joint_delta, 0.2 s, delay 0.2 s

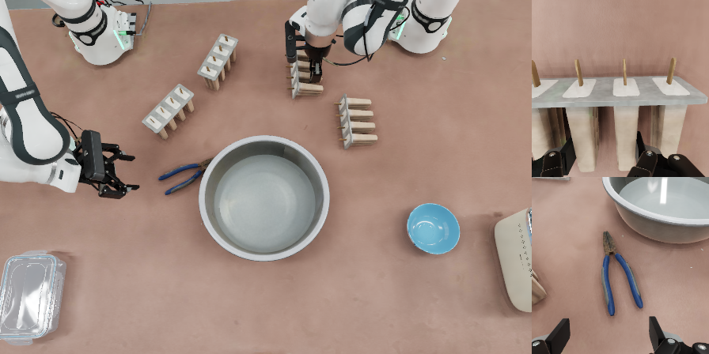R joints 12 19 -8 -127 54 123 -138, 486 -344 103, -15 63 -76, 97 23 0, 84. L joints -17 12 -47 -158 27 164 2, 136 166 32, -2 -2 -100, -100 0 2, 61. Camera 830 29 1042, -32 -2 -95, 2 100 -3

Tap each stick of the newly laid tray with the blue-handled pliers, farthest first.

R554580523588428506502501 L485489536467529547478460
